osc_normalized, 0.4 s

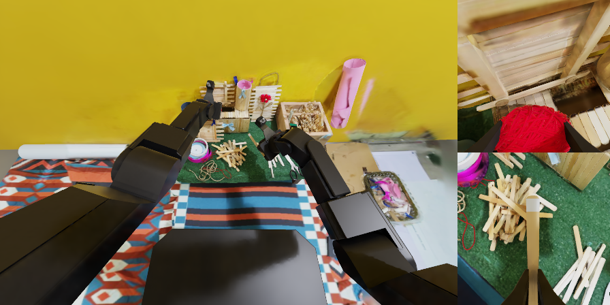R 568 -96 133, 39 38 -84, 68 -73 -2, 7. L 775 91 128, 72 -20 -66, -25 -97 2, 48. Base. Camera 220 23 692, 50 0 -86, 1 -100 0

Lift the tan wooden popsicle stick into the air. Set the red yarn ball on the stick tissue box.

[0.000, 0.000, 0.000, 0.000, 0.000, 0.000, 0.97, 0.000, 0.000, 0.000, 0.000, 0.000, 0.000, -0.61, 0.000, 0.000, 0.000]
